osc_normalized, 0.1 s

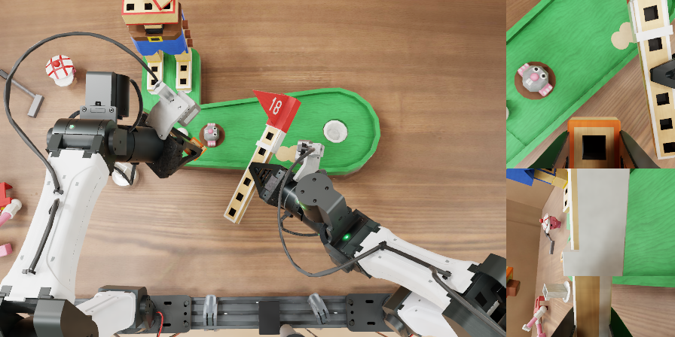R 263 19 122, 63 66 -41, 0 -52 -85, 16. L 289 138 178, 22 -60 -77, -69 -65 31, 31. Camera 32 22 907, 28 1 -96, -1 -100 -1

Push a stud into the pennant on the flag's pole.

[0.014, -0.004, -0.003, 0.008, 0.013, -0.051, 1.00, 0.023, -0.060, 0.009, -0.017, 0.006, -0.035, 0.62]
